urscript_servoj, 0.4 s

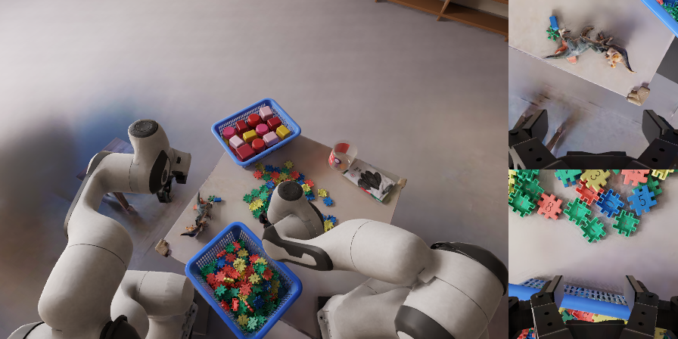R joints 35 -20 12 -163 12 145 23, 249 -49 153, -2 6 -100, -53 -84 -4, 56. L joints 0 -41 -1 -153 1 113 46, 333 306 309, 2 2 -100, -100 4 -2, 85. Camera -119 24 1217, 51 1 -86, 4 -100 1
servoj([0.6109, -0.3474, 0.2023, -2.8484, 0.2147, 2.5291, 0.4027]) # right
rq_move(88) # right
servoj([-0.0063, -0.7182, -0.0089, -2.6742, 0.0093, 1.9719, 0.8045]) # left
rq_move(0) # left

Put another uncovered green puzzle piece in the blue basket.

servoj([0.5521, 0.0077, 0.2054, -2.8238, 0.0115, 2.8374, 0.5188]) # right
